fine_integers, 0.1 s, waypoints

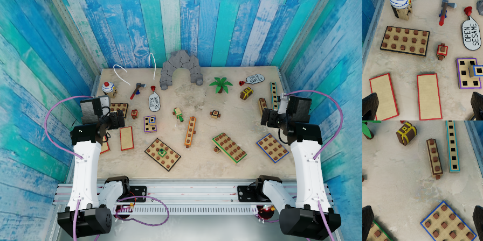R 270 -345 233, 68 -10 -73, -15 -99 0, 91. L 272 342 230, 67 10 -73, 14 -99 -1, 91. Camera -152 25 943, 49 2 -87, 0 -100 -2
27039,-34540,23282,28589,-2106,11347,9080,27151,34235,23012,-28661,-1957,-11221,9080

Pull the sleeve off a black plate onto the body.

27529,-34126,23863,28653,-2140,11241,5082,27151,33856,23045,-28955,-2194,-11003,9080
